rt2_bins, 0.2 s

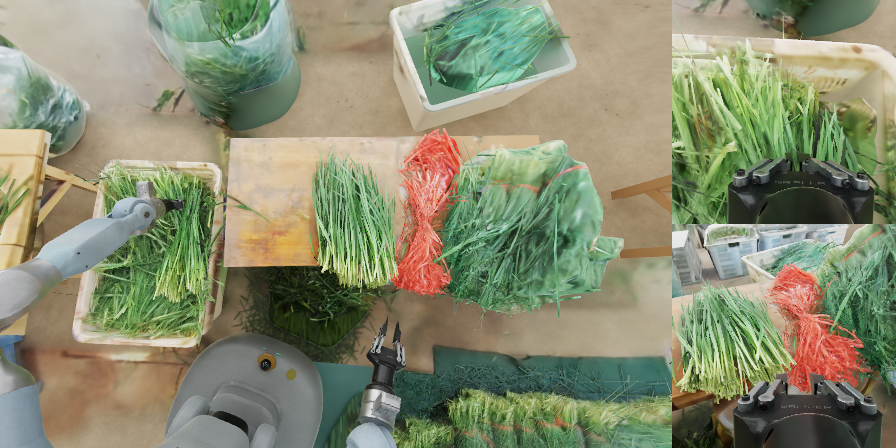R 472 -321 658, 79 0 -61, -1 -100 0, 26. L 592 498 369, 32 12 -94, 35 -94 0, 8. Camera 544 -134 1495, 15 5 -99, 35 -94 0

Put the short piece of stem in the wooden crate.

0 128 128 128 128 128 128 190 128 127 138 127 127 128 209
